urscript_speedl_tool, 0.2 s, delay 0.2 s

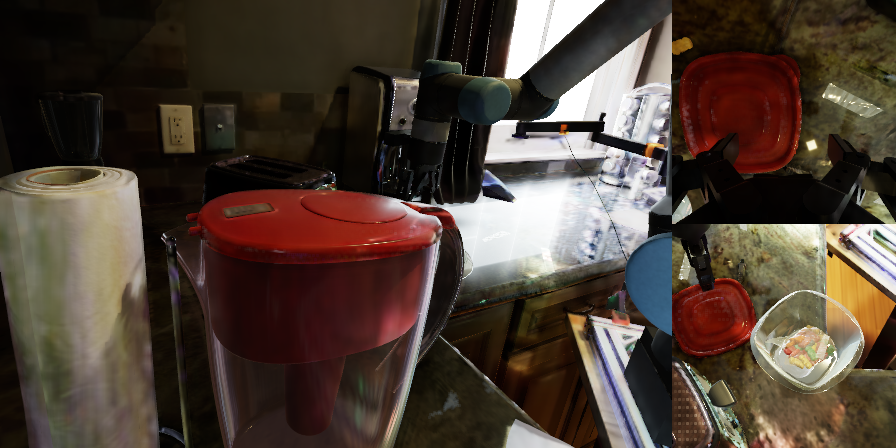R 192 288 840, -4 100 3, 66 1 75, 80. Camera 370, 2 37 93, 100 -6 0

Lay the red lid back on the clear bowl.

speedl(in_tool([-0.001, -0.004, -0.001, 0.00, 0.00, 0.00]), a=5)
rq_move(14)
